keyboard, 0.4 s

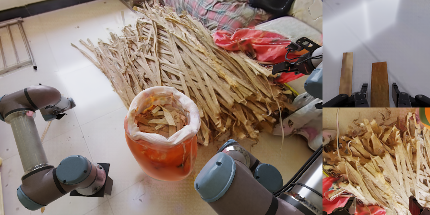R 516 521 506, 2 86 51, -100 1 1, 88. L -782 1252 822, 8 87 49, 98 0 -17, 43. Camera 1265, 2 85 53, 100 -2 0

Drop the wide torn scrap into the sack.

L> a1 r1 s3 x1
